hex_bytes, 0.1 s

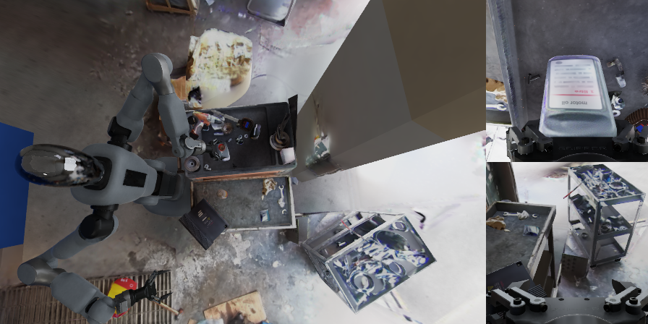R -364 1132 -405, 79 58 17, 21 0 -98, 102. L -114 1187 280, 59 80 12, -19 0 98, 84. Camera 1305, 0 98 18, 100 0 0

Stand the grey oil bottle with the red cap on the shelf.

8008008008008008000008058018037FC809801941
